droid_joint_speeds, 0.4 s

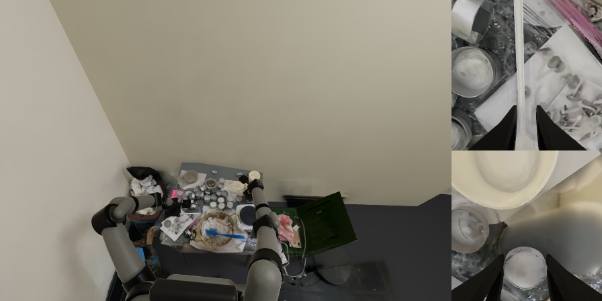R joints -44 4 -26 -34 -14 40 -47, 585 -185 20, 17 18 -97, 70 -72 -1, 39. L joints 59 159 46 -103 70 4 -33, 442 206 23, 3 -30 -95, -99 -12 1, 18. Camera -68 -53 1177, 65 2 -76, 6 -100 3

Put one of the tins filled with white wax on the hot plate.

[-0.06, 0.05, -0.15, 0.00, 0.19, 0.01, 0.03, 0.71, -0.06, -0.02, -0.02, -0.07, 0.01, 0.02, 0.00, 0.79]
